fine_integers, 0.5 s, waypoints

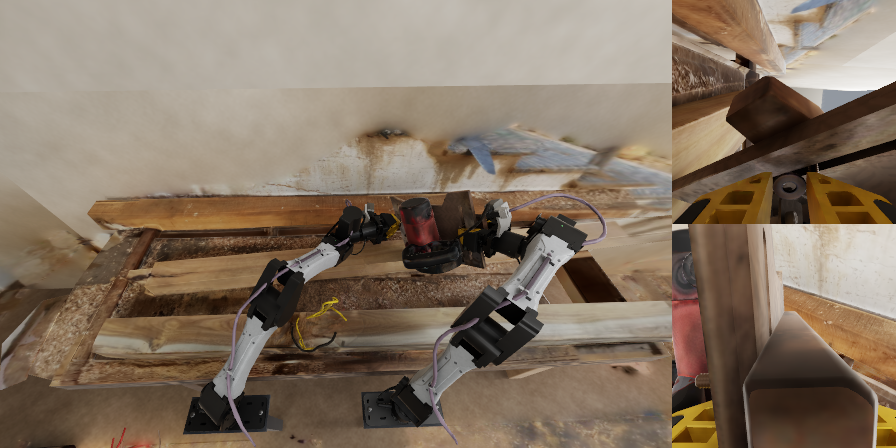R 371 -415 304, 72 59 -37, 60 -79 -9, 32. L 489 -264 183, 32 -94 -9, 8 -7 99, 17. Camera -61 -54 871, 63 -1 -78, -3 -100 0
37064,-41505,30367,-21987,-6671,-14420,3228,48918,-26438,18347,16389,3156,2046,1715

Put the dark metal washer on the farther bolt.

37267,-40766,30283,-22004,-6580,-14056,0,49047,-26832,19990,16176,3003,2200,0
